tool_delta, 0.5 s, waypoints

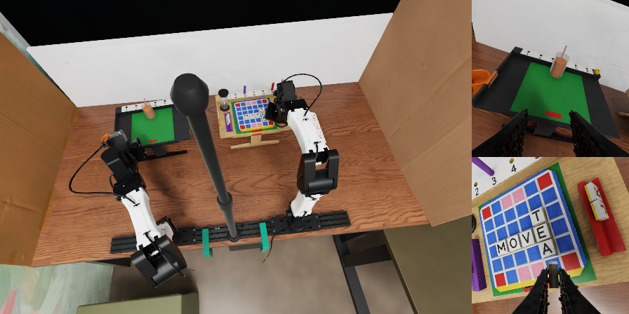R 131 799 635, -21 82 53, 94 31 -11, 8. L -405 739 472, -21 30 93, 94 -22 28, 37. Camera 1011, -2 88 48, 100 2 0

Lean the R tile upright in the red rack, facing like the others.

R535547502453518435492 L466439434515487522501
